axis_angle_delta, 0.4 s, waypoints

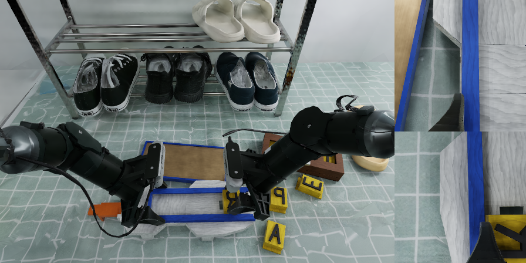R 249 -37 69, -1 49 -87, 100 0 -1, 47. L 247 113 58, 0 -55 -83, -100 -1 0, 74. Camera 2 35 527, 69 0 -72, -1 -100 0

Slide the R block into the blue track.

right position: 0.0 0.0 0.0; rotation: -0.46 -0.63 0.62 0.1; gripper: 6.1
left position: -0.1 0.1 -0.2; rotation: 0.93 0.05 -0.36 0.5; gripper: 5.0
